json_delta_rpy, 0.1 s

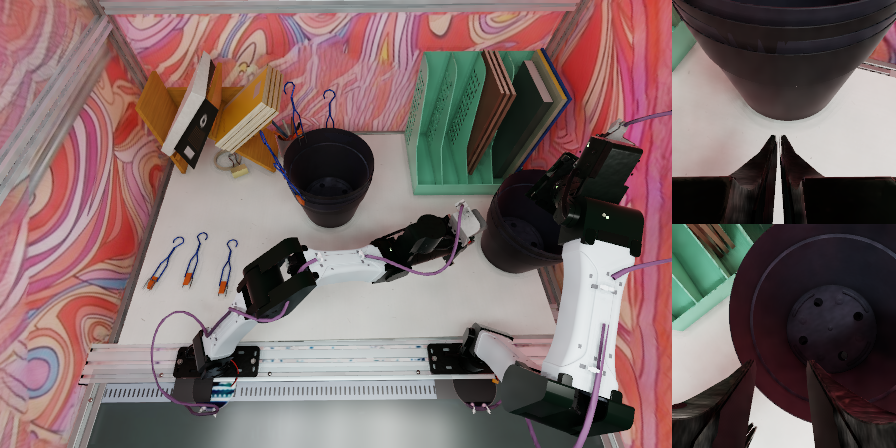R 272 -417 307, 72 -42 -55, -59 -79 -17, 35. L 243 -307 157, 34 -93 -14, -94 -34 -1, 3. Camera -111 15 849, 50 0 -86, -1 -100 -1

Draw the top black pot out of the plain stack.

{"right": {"position": {"x": -4.1, "y": -8.0, "z": -0.2}, "rotation": {"roll": -0.4, "pitch": -0.2, "yaw": -0.7}}, "left": {"position": {"x": 1.3, "y": -3.1, "z": -0.9}, "rotation": {"roll": 0.2, "pitch": 0.0, "yaw": 0.1}}}
